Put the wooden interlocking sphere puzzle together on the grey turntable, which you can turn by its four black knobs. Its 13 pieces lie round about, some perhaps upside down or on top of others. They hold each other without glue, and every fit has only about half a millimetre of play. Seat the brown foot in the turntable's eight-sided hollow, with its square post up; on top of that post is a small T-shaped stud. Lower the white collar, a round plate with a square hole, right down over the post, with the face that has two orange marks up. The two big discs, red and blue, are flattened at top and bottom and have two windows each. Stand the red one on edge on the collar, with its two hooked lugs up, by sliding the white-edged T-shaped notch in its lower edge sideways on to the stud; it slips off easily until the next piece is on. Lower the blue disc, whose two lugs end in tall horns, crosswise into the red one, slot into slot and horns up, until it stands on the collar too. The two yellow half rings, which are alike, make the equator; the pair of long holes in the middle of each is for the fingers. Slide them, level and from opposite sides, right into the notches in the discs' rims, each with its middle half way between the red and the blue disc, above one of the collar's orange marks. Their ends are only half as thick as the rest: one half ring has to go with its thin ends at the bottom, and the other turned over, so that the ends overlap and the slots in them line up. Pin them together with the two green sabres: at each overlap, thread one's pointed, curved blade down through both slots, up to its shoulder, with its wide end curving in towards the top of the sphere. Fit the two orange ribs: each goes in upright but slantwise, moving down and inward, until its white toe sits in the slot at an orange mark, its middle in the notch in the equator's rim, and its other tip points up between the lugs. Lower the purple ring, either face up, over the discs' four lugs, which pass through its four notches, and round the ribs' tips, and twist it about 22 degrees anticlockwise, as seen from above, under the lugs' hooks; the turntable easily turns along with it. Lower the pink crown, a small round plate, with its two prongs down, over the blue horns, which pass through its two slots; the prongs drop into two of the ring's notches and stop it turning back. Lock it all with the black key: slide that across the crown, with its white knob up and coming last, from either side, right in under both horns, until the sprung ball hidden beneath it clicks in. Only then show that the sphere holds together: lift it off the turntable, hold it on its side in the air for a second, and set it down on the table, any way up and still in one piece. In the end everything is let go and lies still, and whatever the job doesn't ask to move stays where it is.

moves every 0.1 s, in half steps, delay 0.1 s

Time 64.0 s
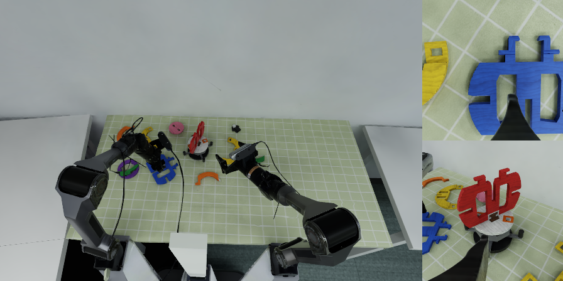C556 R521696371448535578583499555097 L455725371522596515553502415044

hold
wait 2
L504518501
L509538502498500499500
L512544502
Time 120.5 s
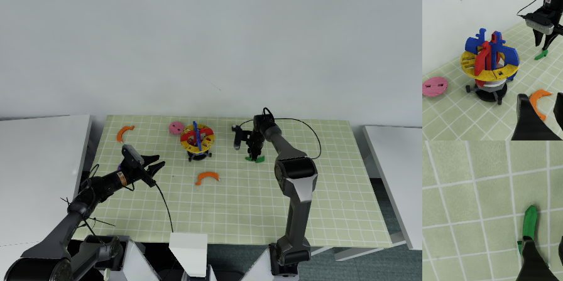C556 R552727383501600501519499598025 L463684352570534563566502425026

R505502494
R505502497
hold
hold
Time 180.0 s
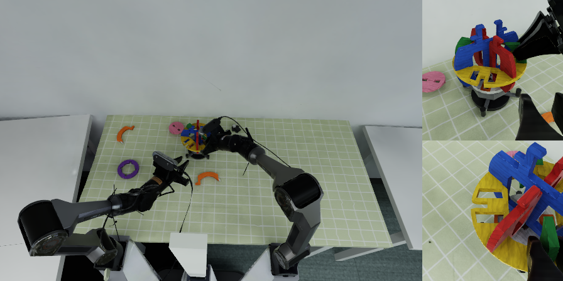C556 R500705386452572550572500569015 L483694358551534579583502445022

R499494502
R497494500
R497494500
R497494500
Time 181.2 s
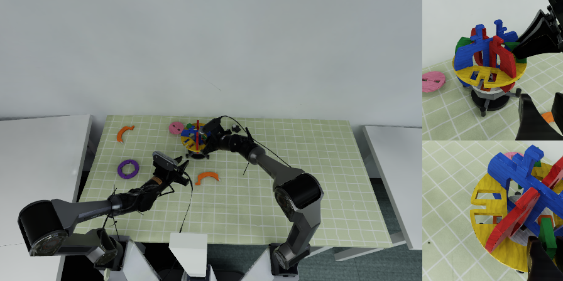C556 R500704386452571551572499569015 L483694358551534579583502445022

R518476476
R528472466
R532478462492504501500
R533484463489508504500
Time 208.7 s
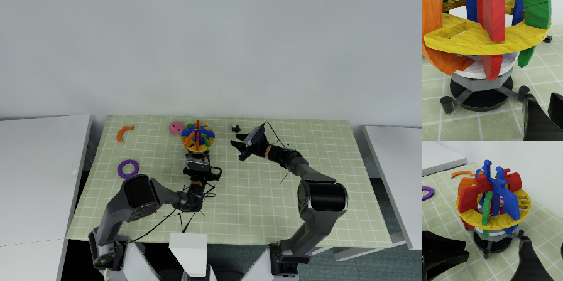C556 R528696383425535556560499580029 L504722374520533592598498479015

L498520509498496506500
L494516501498498506500
L496514499498500506500
L497516497
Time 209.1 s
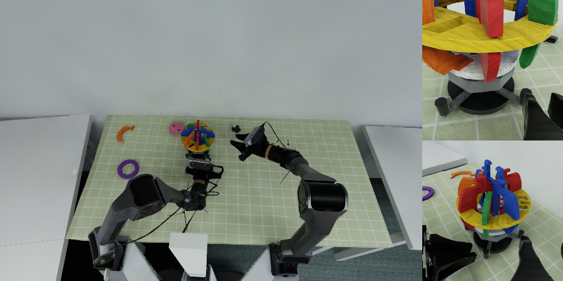C556 R528696383425535556560499580029 L504723376518533593598499481015

L497514497
L497512497
L497510497
L498506499
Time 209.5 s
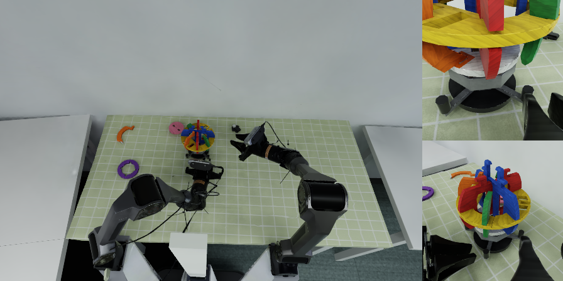C556 R528696383425535556560499580029 L503724376518533593598500481015

L498504499
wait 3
L502510517499500502508
L505516535499500502508
L508518543
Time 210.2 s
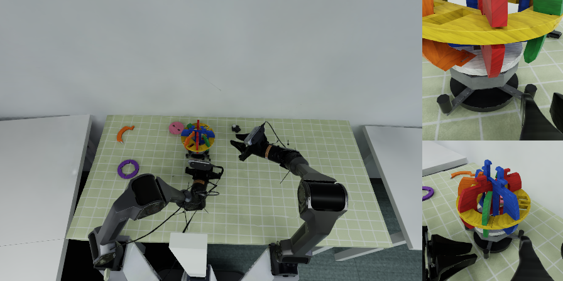C556 R528696383425535556560499580029 L503726379516534593598501483023

L514512540
L516508534
L517506530
L512506520
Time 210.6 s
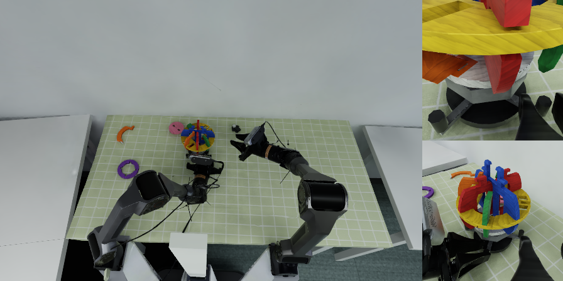C556 R528696383425535556560499580029 L504728384516534593598501483023

L511502509
L510498503
L509496502
L509496502
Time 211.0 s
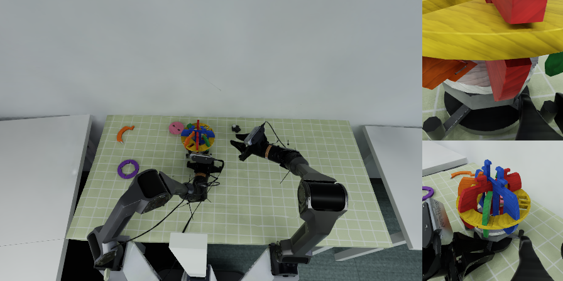C556 R528696383425535556560499580029 L504729385516535592598501483023

L509496502
L507496501
L504498501
hold
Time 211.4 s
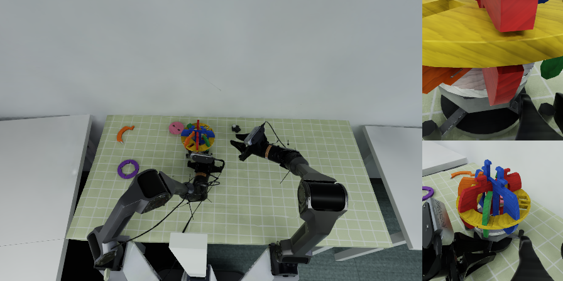C556 R528696383425535556560499580029 L505729385517534592598501481023

hold
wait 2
L500500500500500500491
L500500500500500500491
hold
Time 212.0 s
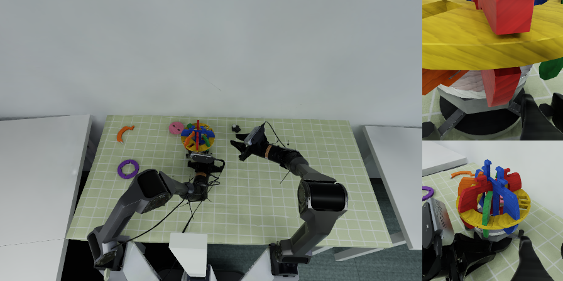C556 R528696383425535556560499580029 L505729385517534592598501481015

hold
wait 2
L487500487500508500500
L472502474502518501500
L457502467501524498500
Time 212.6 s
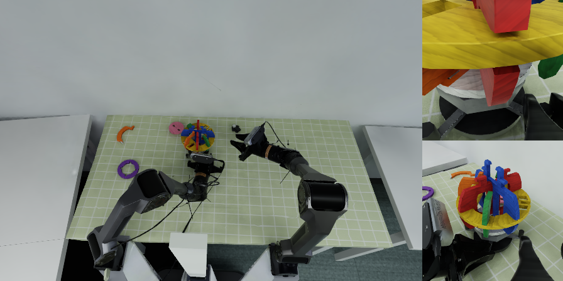C556 R528696383425535556560499580029 L503729383524535591596503474015

L446500471501524498500
L439496483503524497500
L436496489501524498500
L434496498503524497500
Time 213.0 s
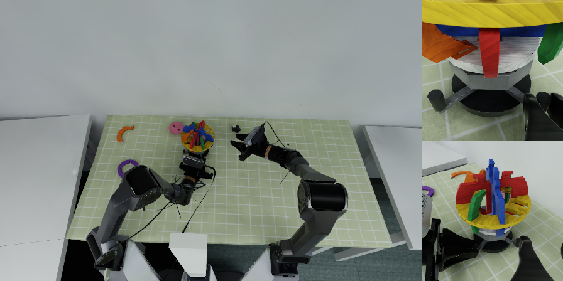C556 R528696383425535556560499580029 L496730379537535586592503460015

L435494503503524497500
L439492511503526497500
L443492518503526497500
L454490521503526497500
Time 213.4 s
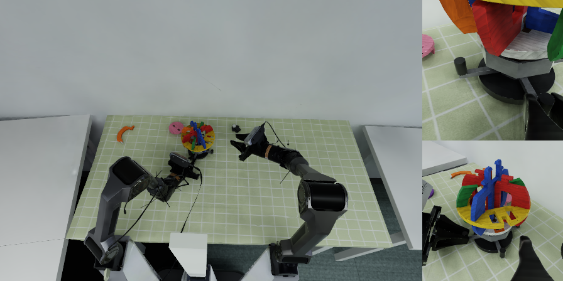C556 R528696383425535556560499580029 L486731381549536580585503447015

L465490520503524497500
L473490517501520496500
L485490511501512496500
L490490512501508496500
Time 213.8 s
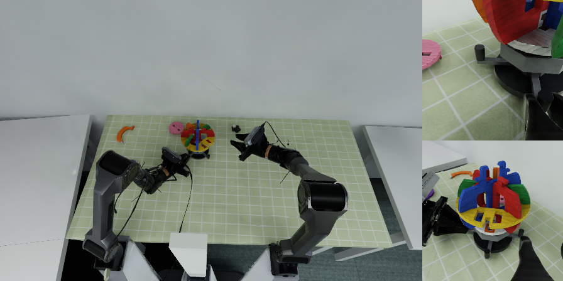C556 R528696383425535556560499580029 L481730384559536573577503436015

L490492515501506496500
L489494519501506496500
L488494521500506497500
L488496518500506497500
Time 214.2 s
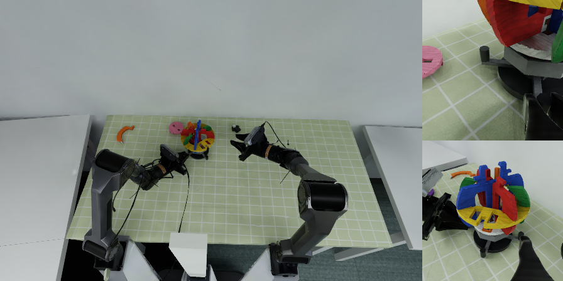C556 R528696383425535556560499580029 L480730386563535570574502433015

L489498517500506497500
L491498514
L492498509
L495498506
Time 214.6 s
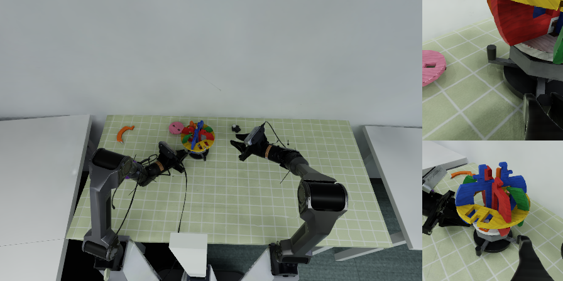C556 R528696383425535556560499580029 L479730388565534567571503430015

L496498505
L496498505
L496498505
L496498505
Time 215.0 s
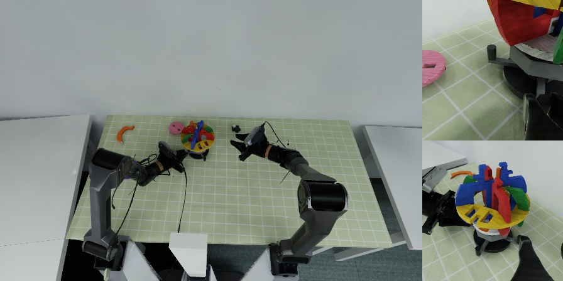C556 R528696383425535556560499580029 L479730388566534567571502430015

L496498505
L497498503
L497498503
hold
hold
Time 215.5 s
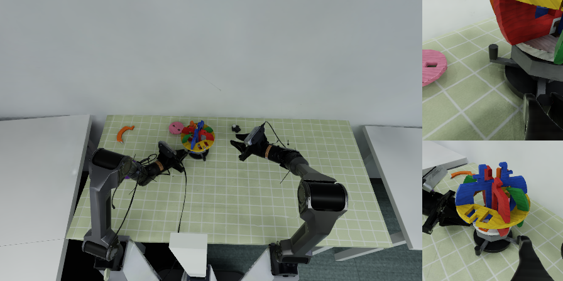C556 R528696383425535556560499580029 L479730388565534568572501430015

L497500500500500500509
L498500499500500500509
hold
L504500495
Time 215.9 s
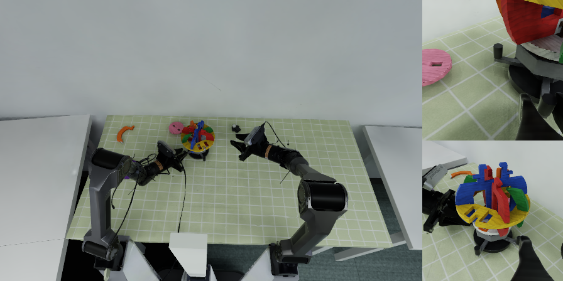C556 R528696383425535556560499580029 L478729389564534568572501431023

L504500495
L504500495
L504500495
L503500497
hold
L495496491
L490492484
L477486471
L468480463
L455480470500496503500
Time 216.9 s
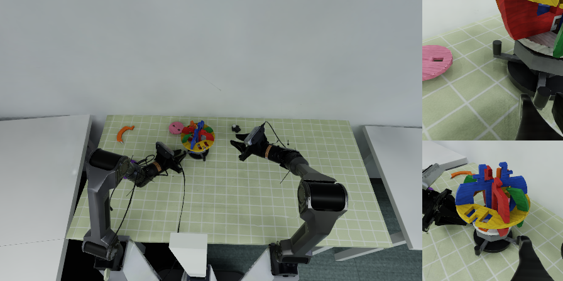C556 R528696383425535556560499580029 L475728385564535568573501431023

L445480478498490509500
L413482495494476523500
L384488508489464538500
L356496526480452546500
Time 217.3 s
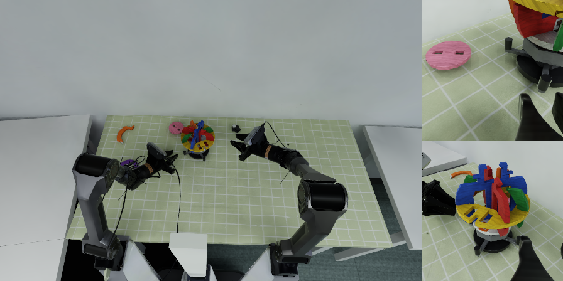C556 R528696383425535556560499580029 L463724384553541574579506439023

L342502538472446549500
L338504548460442542500
L342502556452442536500
L345502559445442519500
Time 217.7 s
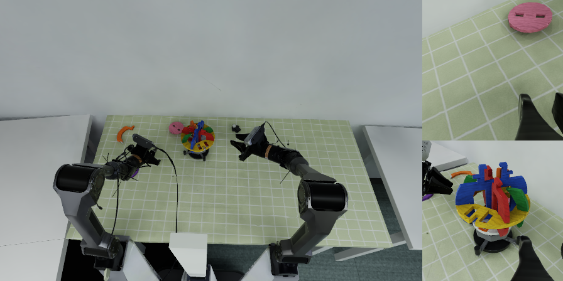C556 R528696383425535556560499580029 L438724393516564575591519464023

L352504556441444508500
L360508553441450493500
L374514546444458482500
L398514535455470479500
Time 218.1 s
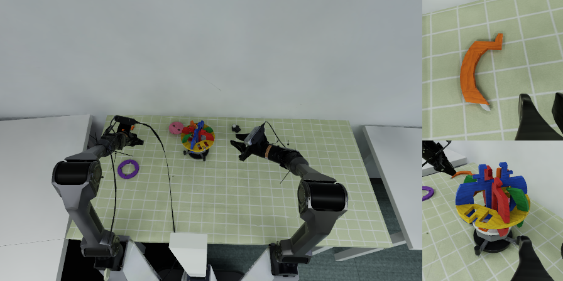C556 R528696383425535556560499580029 L413723406495584554599513490023

L416512526464476478500
L439508517476486482500
L455506510483490486500
L477504502491496492500
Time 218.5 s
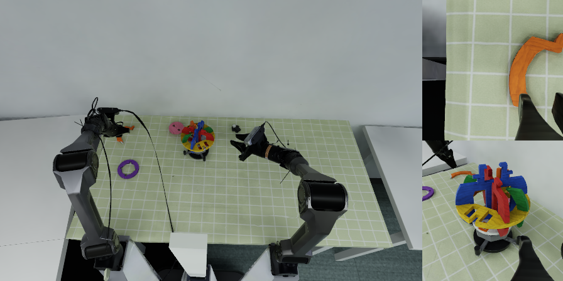C556 R528696383425535556560499580029 L400725410497591541600502501023

L493504499495500496500
L500504497
hold
hold
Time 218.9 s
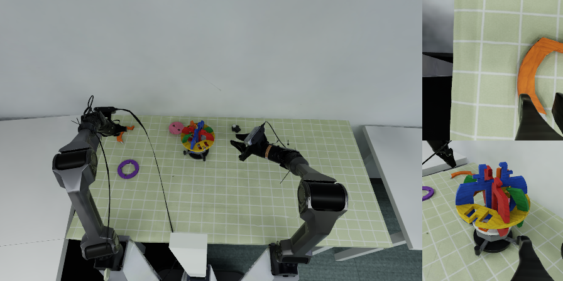C556 R528696383425535556560499580029 L399725411498592540600501502023

hold
hold
hold
L499518507497500500509
